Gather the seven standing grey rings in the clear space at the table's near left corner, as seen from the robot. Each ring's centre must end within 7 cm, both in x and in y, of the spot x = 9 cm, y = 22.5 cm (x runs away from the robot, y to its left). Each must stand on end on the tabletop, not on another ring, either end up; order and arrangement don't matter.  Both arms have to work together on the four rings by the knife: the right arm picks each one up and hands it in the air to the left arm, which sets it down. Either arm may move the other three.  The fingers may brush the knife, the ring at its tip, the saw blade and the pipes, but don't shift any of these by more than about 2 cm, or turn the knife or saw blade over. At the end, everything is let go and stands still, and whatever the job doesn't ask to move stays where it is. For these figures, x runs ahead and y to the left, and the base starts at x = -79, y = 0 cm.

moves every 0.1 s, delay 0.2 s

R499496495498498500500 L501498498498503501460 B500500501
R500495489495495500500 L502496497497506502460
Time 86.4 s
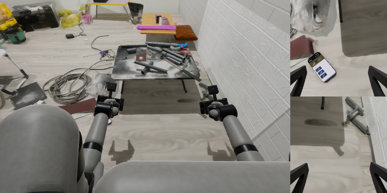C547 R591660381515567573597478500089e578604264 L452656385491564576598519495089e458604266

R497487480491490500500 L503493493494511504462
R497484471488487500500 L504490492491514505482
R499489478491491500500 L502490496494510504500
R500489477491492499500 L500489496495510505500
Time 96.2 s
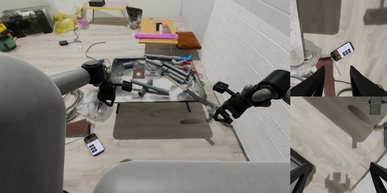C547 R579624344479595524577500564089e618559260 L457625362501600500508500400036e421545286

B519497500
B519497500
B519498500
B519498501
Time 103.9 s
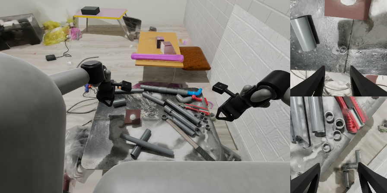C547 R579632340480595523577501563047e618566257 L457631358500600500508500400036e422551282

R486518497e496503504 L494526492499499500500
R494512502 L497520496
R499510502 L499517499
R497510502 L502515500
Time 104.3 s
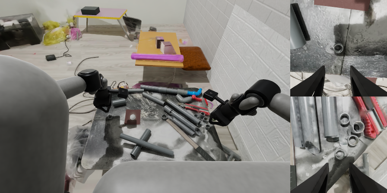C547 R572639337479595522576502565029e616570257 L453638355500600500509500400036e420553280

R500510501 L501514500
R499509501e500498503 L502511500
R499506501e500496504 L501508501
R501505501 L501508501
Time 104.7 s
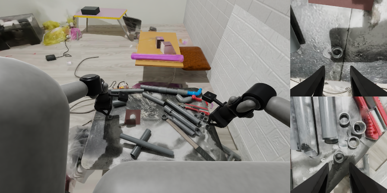C547 R572642338479595523576502564029e616571258 L453643354500600499509499400036e421556280

R501504502 L500509501
R501507501 L500510500
R500505500 L501507501
R500502501 L501504501
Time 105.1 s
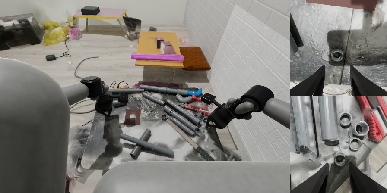C547 R572644338478595523576502564029e616571258 L453646354500600499509499400036e422558280

R499501501 L501503501
R499501501 L501503501
L500503501
L500502501
L500502501
L500502501
L500502501
L500502501
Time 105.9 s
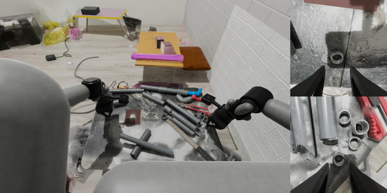C547 R572645338479595523577502564029e615571258 L453647354500600499509499400036e422559280

L500502501
L501502500
hold
hold
hold
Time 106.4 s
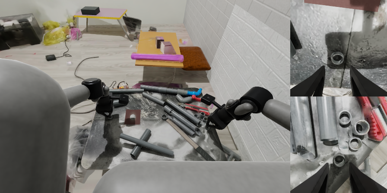C547 R572645338479595523577502564029e615571258 L453648355500600500509500400036e422559280

hold
R500503500 L501502500
R500505500 L502504500
R499510500 L503509499
R499514500 L503513500
R498515499 L502514499
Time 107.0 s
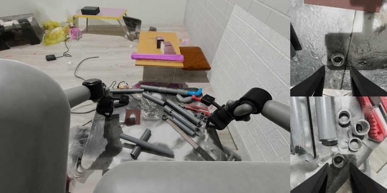C547 R572647338479595523577501564029e615572258 L453649355500600500509500400036e423560281

R499512499 L502512499
R498508499 L501508500
R499506499 L501505500
R499504499499500500495 L501502500501500500495
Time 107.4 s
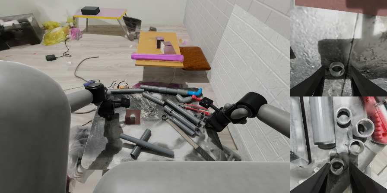C547 R572652339479595524577500564029e614574259 L454654355500600500509500400036e424563281

R499502499499500500495 L500500500501500500495
R499500498499500500490 L499500500500499500490
R500500498499500500490 L499500500500499500490
R500500498500500500490 L500500499500500500490
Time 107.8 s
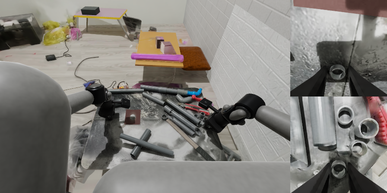C547 R572653338479595524577501564023e613575259 L454655355500600501509501400030e425564281

R500500498499500500490 L500500499500500500490
R500500498499500500495 L499500499499500500490
R501499499500500500495 L499500499499500500495
R500500498500500500495 L500500499499500500495
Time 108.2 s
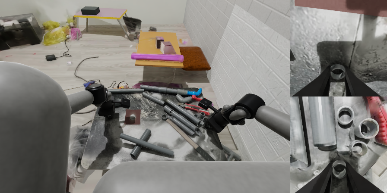C547 R572653338479595524577501564020e613575259 L454655355500600501509501400020e425564281

R500493499499500500505 L500494499500499500495
R500486499 L500488499500500500505
R500475499499500501500 L499481497
R499468499 L497476494499501500500
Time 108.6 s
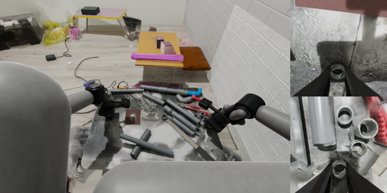C547 R572653338479595523577501564020e613574259 L454654355500600501509501400020e424563281

R496470499499499506500 L494480480499506501500
R490476497497499511500 L494489466498511501500
R492486496497499509500 L494497470498508501500
R488491495498499509500 L492500471499507501500
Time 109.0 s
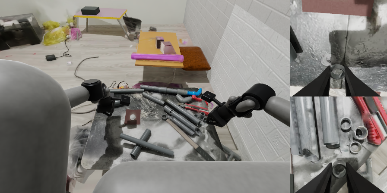C547 R570641339473594523577507564020e616570259 L455646352501600503502503400020e420557278

R485492495497499512500e504490499 L495500466499510500500
R485491496497499513500e504490500 L496503456498512500500
R492493498498499508500 L492503469498507501500
R494493499498500507500 L493501471499508501500
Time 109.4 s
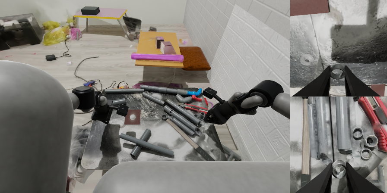C547 R564637338458589520573520565020e617567258 L454645340501600502487502401020e415550272

R488493497497500511500 L495500467500511500500
R487491498497499513500 L496501457498512500500
R492496497497500508500 L492502470498507501500
R492495497497500508500 L494501472499508501500
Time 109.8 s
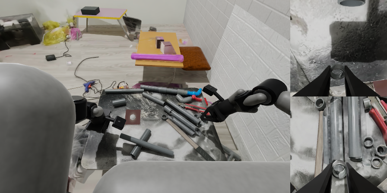C547 R560634338446583518569531565020e618566258 L452646328501600502473502404020e412544266

R488492497497500512500 L495501467500511501500
R486491497497499514500 L497503457498512500500
R491495497497500508500 L494503472499506501500
R488493498497500511500 L495506478500505500500
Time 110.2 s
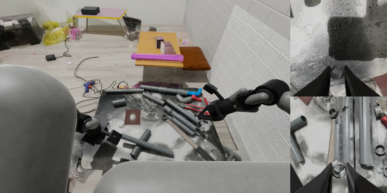C547 R556631338435575515563542565020e618566257 L451646316501600502460502409020e410538260

R481487498496499517500 L497511476500507500500
R477486497495499521500 L499515477498505500500
R476486497495499521500 L499515488
R476485497496500521500 L500511498
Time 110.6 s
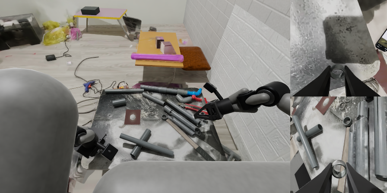C547 R550628337422562511553556563020e617568257 L449650307501600502451502413020e410535257

R477485498496500521500 L500510499
R477485497495499521500 L501506500
R477485498495499521500 L500503501
R475484497496499521500 L500501500500500500514
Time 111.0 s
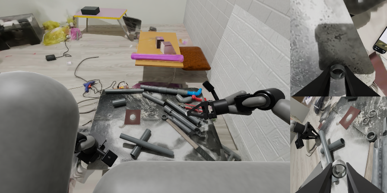C547 R541622336408538507535572560020e615574257 L449654305500600501451501413020e410538257

R477485497496499521500 L499500501500499500512
R477485497495499522500 L499489500500499500508
R477485498495499521500 L499478500
R481486498496499517500 L500467500
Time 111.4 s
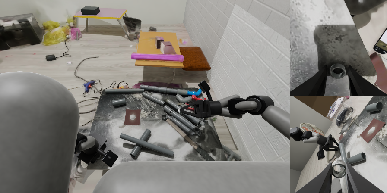C547 R532616336401511504512582557020e610581257 L449654305501600501451501413031e410538257

R486488499497500514500 L497462500
R489490499498500512500 L498464497499500500500
R492494498498500508500 L505466499499499494500
R495496499499500505500 L512467502500498489500
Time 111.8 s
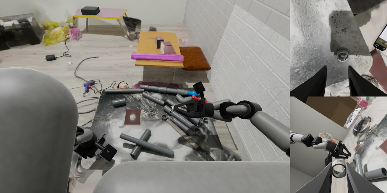C547 R526612335401490503493584553020e606586258 L450642306502600503450503413031e410530255

R499497500499500503500 L509476506502498491500
R500497499 L514483510503498489500
R500498499 L524486510502498483500
R500498499 L528487514503498481500
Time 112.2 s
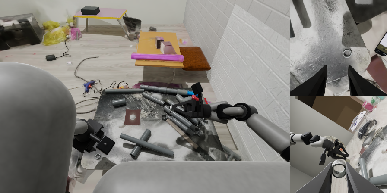C547 R524611335401485504489585552020e604588258 L455632307515599503452510413031e411522251

R500498499 L525489515503497481500
R500498499 L529490513503497480500
R500498499 L530490512503497480500
L530492510502498480500
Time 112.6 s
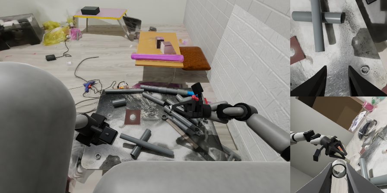C547 R524611335401484504489585552020e604588258 L464627311537593507458523412031e411522252

L530492512502498480500
L530492512502498479506
L531491511502498479506e502519514
L531491511502498480500e503520515
